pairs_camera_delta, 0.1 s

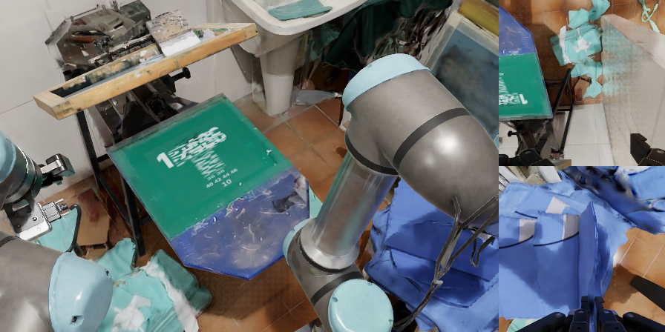R 529 142 1215, 1 59 80, -38 75 -55, 9. L -351 40 779, -24 17 96, -86 42 -29, 88. Camera 1081, 0 -59 -81

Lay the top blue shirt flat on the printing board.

R: position x=+3 y=-53 z=-57 rotation rx=+0.0 ry=+0.0 rz=-0.1 grip=-9
